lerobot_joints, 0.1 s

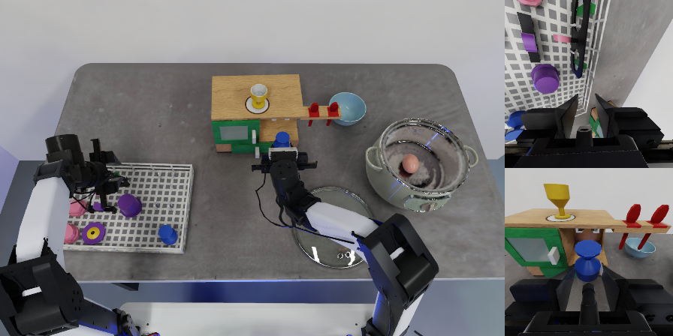R joints 37 107 59 28 32 12, 466 -79 128, 94 3 -34, 3 -100 0, 44. L joints 16 93 71 -40 20 -83, 392 351 127, 49 -20 -85, 87 13 47, 31. Camera -4 8 915, 46 -1 -89, 0 -100 1
{"right_j1.pos": 36.8, "right_j2.pos": 107.2, "right_j3.pos": 58.7, "right_j4.pos": 28.1, "right_j5.pos": 32.3, "right_j6.pos": 11.9, "right_grip.pos": 49, "left_j1.pos": 15.6, "left_j2.pos": 92.7, "left_j3.pos": 70.9, "left_j4.pos": -40.3, "left_j5.pos": 19.9, "left_j6.pos": -83.0, "left_grip.pos": 35}

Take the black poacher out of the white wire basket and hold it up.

{"right_j1.pos": 36.8, "right_j2.pos": 107.2, "right_j3.pos": 58.7, "right_j4.pos": 28.1, "right_j5.pos": 32.3, "right_j6.pos": 11.9, "right_grip.pos": 0, "left_j1.pos": 18.4, "left_j2.pos": 93.9, "left_j3.pos": 71.6, "left_j4.pos": -42.3, "left_j5.pos": 16.1, "left_j6.pos": -103.4, "left_grip.pos": 33}
